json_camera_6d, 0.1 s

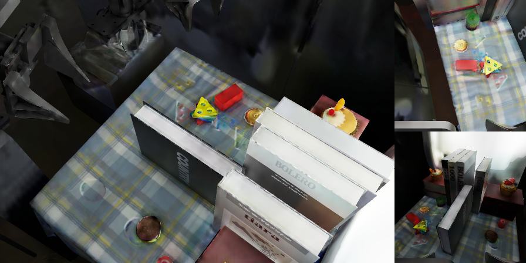R -199 -52 578, 91 39 17, -27 83 -48, 74. L 8 -234 753, 34 79 50, -78 54 -32, 73. Camera 678, 0 -51 -86
{"right": {"position": [-0.199, -0.052, 0.578], "rotation": [0.327, -0.393, -0.860, -0.268, 0.834, -0.483], "gripper": 0.074}, "left": {"position": [0.008, -0.234, 0.753], "rotation": [0.521, 0.282, -0.806, -0.781, 0.537, -0.318], "gripper": 0.073}}

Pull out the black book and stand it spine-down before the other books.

{"right": {"position": [-0.204, -0.051, 0.587], "rotation": [0.355, -0.394, -0.848, -0.248, 0.835, -0.492], "gripper": 0.074}, "left": {"position": [0.008, -0.234, 0.753], "rotation": [0.521, 0.282, -0.806, -0.781, 0.538, -0.317], "gripper": 0.074}}
